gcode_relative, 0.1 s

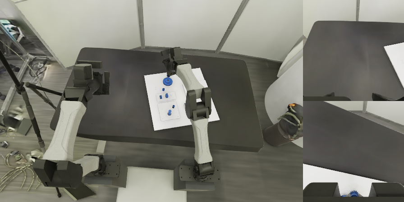R 576 -95 49, 57 26 -78, 41 -91 0, 12. L 337 249 233, 75 0 -66, -1 -100 -1, 73. Camera -95 -15 934, 47 2 -88, 5 -100 0

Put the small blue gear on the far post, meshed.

T1 G91 G1 X-0.4 Y-0.2 Z-1.0 A0.0 B0.0 C0.0 S0.0
T2 G91 G1 X0.0 Y0.0 Z0.0 A0.0 B0.0 C0.0 S74.0
